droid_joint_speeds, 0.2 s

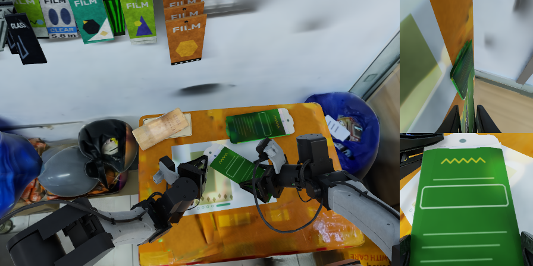R joints 12 84 35 -9 -44 -21, 270 -137 81, 23 75 -62, 77 -53 -36, 90. L joints -55 106 35 47 -24 -111, 309 -8 78, 81 -45 -38, 41 -2 91, 16. Camera 47 5 843, 41 0 -91, -1 -100 0

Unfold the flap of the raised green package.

[0.00, 0.01, 0.00, 0.01, 0.00, 0.00, 0.11, 0.01, -0.01, 0.01, -0.04, -0.02, 0.00, 0.70]
